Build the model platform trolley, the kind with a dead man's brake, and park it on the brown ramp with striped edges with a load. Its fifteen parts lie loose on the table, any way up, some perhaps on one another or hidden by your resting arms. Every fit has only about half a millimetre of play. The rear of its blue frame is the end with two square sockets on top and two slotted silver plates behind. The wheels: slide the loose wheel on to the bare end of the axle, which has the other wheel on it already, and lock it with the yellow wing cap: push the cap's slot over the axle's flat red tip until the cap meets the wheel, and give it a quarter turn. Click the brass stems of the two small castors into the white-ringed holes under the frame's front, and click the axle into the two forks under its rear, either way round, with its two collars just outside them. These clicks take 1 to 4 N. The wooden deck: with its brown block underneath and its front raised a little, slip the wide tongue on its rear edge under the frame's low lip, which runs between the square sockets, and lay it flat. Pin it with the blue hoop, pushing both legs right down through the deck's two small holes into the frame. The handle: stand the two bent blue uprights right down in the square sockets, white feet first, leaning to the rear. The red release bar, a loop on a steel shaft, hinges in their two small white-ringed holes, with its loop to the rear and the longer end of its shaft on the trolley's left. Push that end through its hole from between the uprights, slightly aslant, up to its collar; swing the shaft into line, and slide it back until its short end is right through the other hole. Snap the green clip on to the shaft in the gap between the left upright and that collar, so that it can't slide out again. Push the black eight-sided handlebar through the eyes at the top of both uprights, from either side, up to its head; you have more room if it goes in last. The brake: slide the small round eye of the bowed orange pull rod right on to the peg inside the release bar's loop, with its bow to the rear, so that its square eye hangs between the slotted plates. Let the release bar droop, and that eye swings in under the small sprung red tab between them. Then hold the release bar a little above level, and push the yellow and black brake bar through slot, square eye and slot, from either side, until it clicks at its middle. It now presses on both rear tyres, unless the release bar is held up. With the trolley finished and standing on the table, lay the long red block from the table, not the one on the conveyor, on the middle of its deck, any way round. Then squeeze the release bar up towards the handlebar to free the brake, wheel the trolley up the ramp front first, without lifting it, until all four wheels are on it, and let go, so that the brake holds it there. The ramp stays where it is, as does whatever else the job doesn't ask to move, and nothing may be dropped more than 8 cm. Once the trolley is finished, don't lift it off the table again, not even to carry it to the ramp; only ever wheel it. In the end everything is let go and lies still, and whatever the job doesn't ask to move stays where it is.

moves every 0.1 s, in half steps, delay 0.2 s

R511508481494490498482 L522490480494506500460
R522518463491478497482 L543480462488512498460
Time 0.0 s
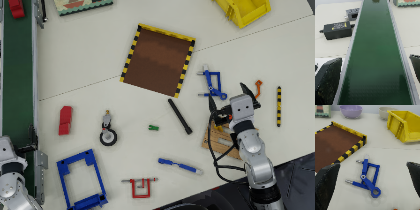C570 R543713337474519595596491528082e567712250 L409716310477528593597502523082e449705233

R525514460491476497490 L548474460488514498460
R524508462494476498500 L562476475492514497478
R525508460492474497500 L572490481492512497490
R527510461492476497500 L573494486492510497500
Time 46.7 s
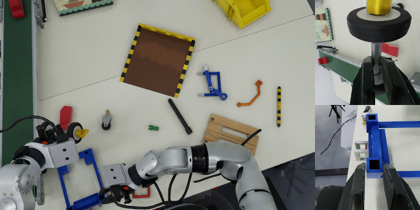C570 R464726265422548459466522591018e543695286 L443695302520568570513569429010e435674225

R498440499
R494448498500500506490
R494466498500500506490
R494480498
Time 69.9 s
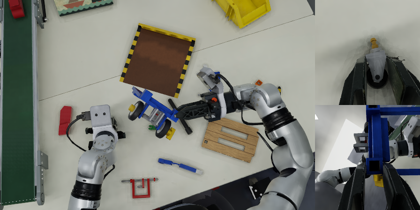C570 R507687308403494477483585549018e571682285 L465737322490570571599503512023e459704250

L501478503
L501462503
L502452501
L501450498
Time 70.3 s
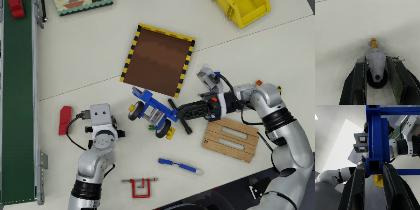C570 R507687308403494477483585549018e571682285 L465733323489568572599504512023e459703251

L501470496
L503488497
hold
hold
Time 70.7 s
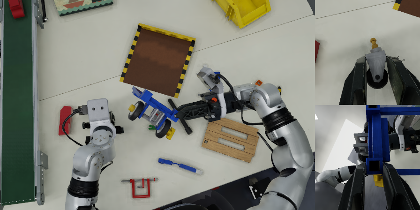C570 R507687308403494477483585549018e571682285 L465727323489569572599504512023e458701252

hold
R503500484504492499490 L512478491507514498490
R508500467507484498490 L521456484513526498490
R512504455511478500490 L528448476516536497490
R510508453511476500490 L532452475516540497490
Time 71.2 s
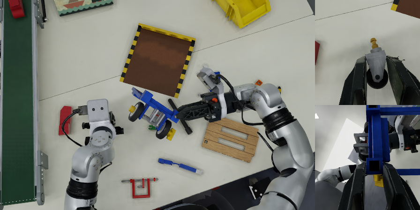C570 R508687305404494473480584550018e572682284 L466724322493566575600503506023e456701251

R506506470507484498490 L532460475517540495490
R503504486503492497490 L534466476517540495490
R501504498 L534470476518538496490
L530470477518538496490
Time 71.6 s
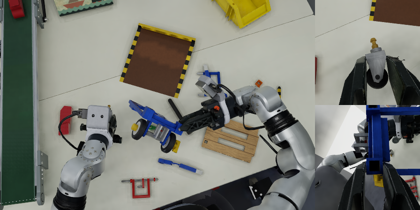C570 R510687299407495463475582551018e573681284 L471716317514558580598501482023e450699245

L529474478518538496490
L527476478518538496490
L527482478520536497490
L525484477520536499490
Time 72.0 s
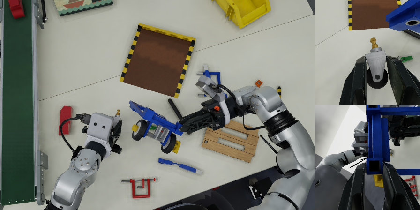C570 R510687299407495463475582551018e573681284 L475712313532550580593502462023e445697240

L524490481520536499490
L519496483518532498490
L511500487513524498490
L503498499508510501490
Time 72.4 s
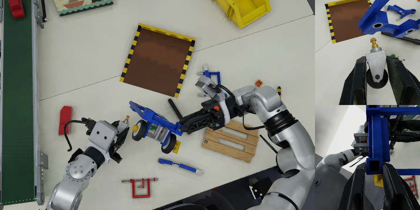C570 R510687299407496463476582551018e573681284 L481710309553540575580506440023e443696235

L501496509
L499496515
L499498515
L497500516
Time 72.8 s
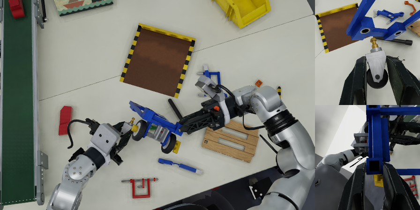C570 R510687299407496463476582551018e573681284 L483709309558536573576508436023e443696234

L494502511
L491502507
L490504503
L490502503
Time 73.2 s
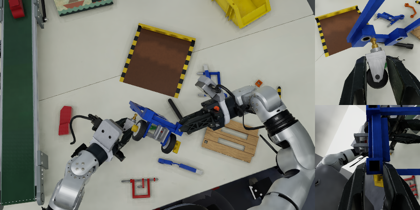C570 R510687299407496463476582551018e573681284 L484708311557537573576508436023e443696236

L490502503
L490502503
L490502503
L493500502
hold
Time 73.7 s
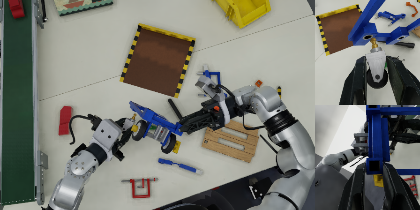C570 R510687299407496463476582551018e573681284 L483709311557537573577508437023e443696236

hold
hold
hold
hold
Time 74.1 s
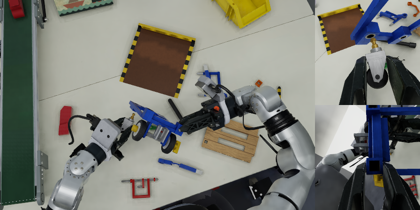C570 R510687299407496463476582551018e573681284 L483709311556537574577508437023e443696237

L499500502
L500500506498498499490
L500500506
hold
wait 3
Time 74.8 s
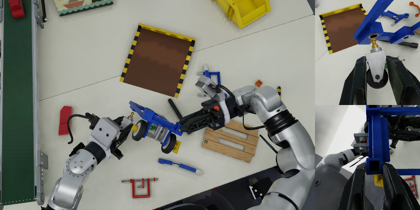C570 R510687299407496463476582551018e573681284 L482709312555538574578508438023e443696237

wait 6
L503502499
hold
hold
L504500501
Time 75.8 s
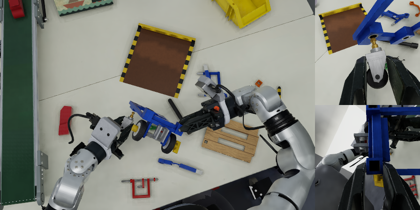C570 R510687299407496463476582551018e573681284 L483709312555538574578508438023e444696237

L504498506
L506496508
L503496510
L505496510
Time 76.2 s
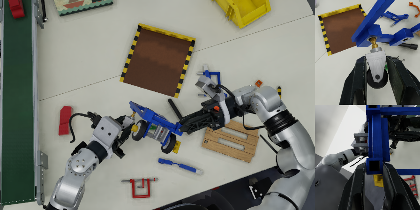C570 R510687299407496463476582551018e573681284 L483709313555538574578508438023e444696238

L505494510
L504494512
L505494510
L505494510
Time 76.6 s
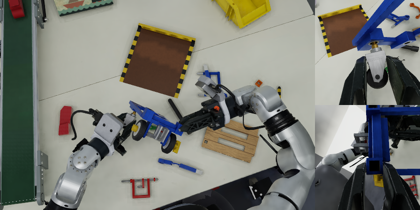C570 R510687299407496463476582551018e573681284 L484708314555538574578507438023e445696240

L505492510
L504492508
L502492505
L503494503
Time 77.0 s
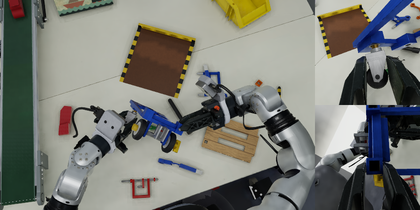C570 R510687300407496463476582552018e573681284 L485708316555539574578507438023e445695242

L503494503
L501494503
L501494503
L501496503
L501496503
L502496501
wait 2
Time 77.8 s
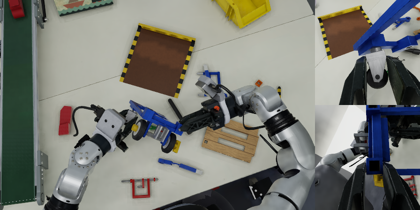C570 R510687300407496463476582552018e573681284 L485708316555539574578507438023e445695242

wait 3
L500498500500500500517
L500500500500500500517
L500502500500500500513
L494510498
L494510498
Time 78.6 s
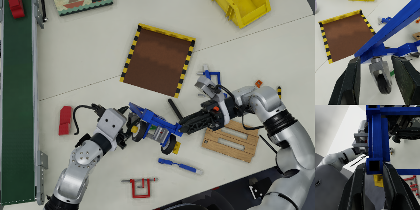C570 R510687299408496462475583550018e573681284 L486706316556537574578508437037e445695242

L494510498
L494508498
L496506499
hold
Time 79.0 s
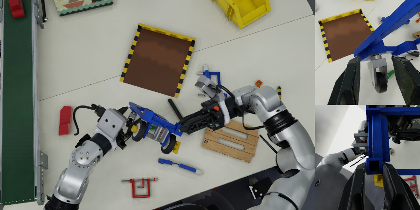C570 R510687299407496462475582551018e573681284 L486707316556537574578508438037e445695242

hold
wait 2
L493488489
L484476479
L485466471
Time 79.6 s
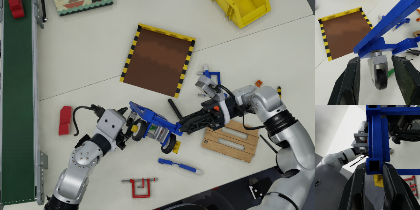C570 R510687299407496463476582551018e573681284 L484707316555538574578508438037e445695241

L487460470
L480472455497506503496
L469482438493510508500
R501500498 L463490430492512512500
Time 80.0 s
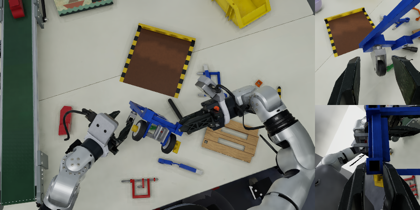C570 R510687299407496463476582551018e573681284 L480702310554540574578509438037e441691236

L481488451496510505500
L483488453497512508500
R499496497 L475488446495514509500
L460490435493512514500
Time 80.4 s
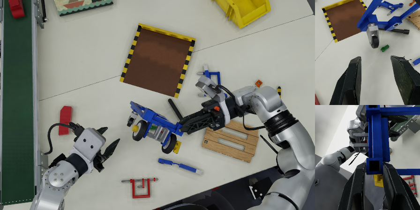C570 R510688299407496463476583551018e573681284 L474701300555547569574511434035e437685227

L477488456497510508500
L477488456499512508500
L469490449496514511500
L454494437491514518500
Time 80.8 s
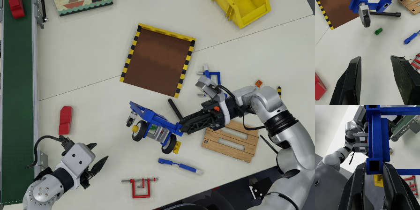C570 R510687299407496463476582551018e573681284 L467701290555555563569512429035e436678218

L470484464500510513500
L467484467501512515500
L460488458498514518500
L448498443494514523500
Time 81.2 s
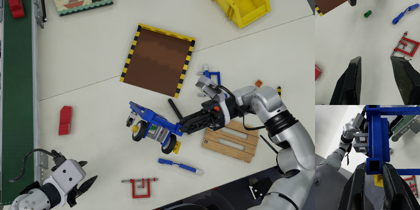C570 R510687299407496463476582551018e573681284 L462702280555563555563512423035e437673211

L442498443494516528500
L440504442491516531500
L445506451491514526500
L446512449489514526500
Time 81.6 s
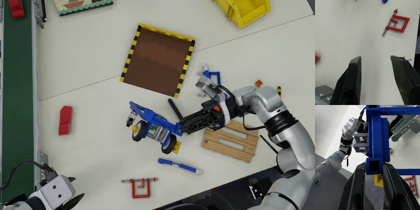C570 R510687299407496463476582551018e573681284 L454703270552572546553515417035e439675206

L445516444486516527500
L454516452488514523500e507486481
L452520451486516527500e507480481
L449522448485520529500
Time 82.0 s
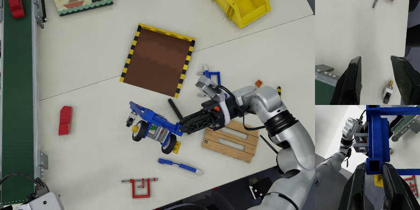C570 R510687299407496463476582551018e573681284 L444706259542584534541516410035e440676202

L458514464492516523500
L459522466489516524500
L458530464486518527500
L466524471488514523500
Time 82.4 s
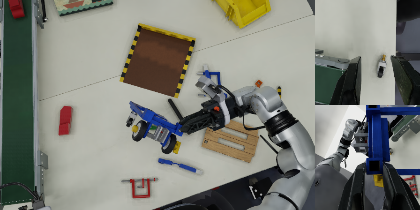C570 R510687299407496463476582551018e573681284 L438709252533591524531514406035e441673200

L469526478488514521500e499472502
L473532482486514521500e498468506
L471530485488514521500
L480516497497508514500
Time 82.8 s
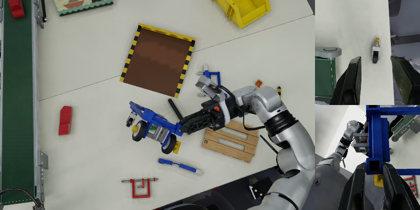C570 R510687299407496463476582551018e573681284 L431715247520597511518508402035e441671200

L487520495492506510500
L489522494492506510500
L489524494490506509500
L491522495493504508500e498482512
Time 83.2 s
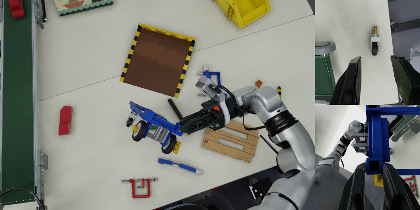C570 R510687299407496463476582551018e573681284 L429717247512599509512507401035e441668201

L493522495494504506500e498480512
L492516499495504507500
L489512507499504508500
L492512499498502506500
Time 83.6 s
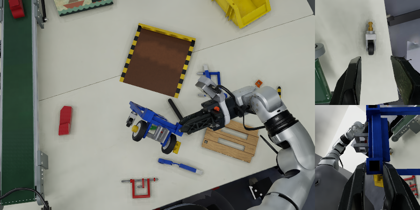C570 R510687299407496463476582551018e573681284 L427721247507600503507503400035e440666203

L494510494
L496506492
L498506493
L498504493
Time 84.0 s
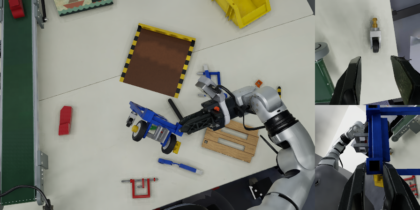C570 R510687299407496463476582551018e573681284 L426722247504600503505503400035e440665205

L498504493
L498504495
L499502497
hold
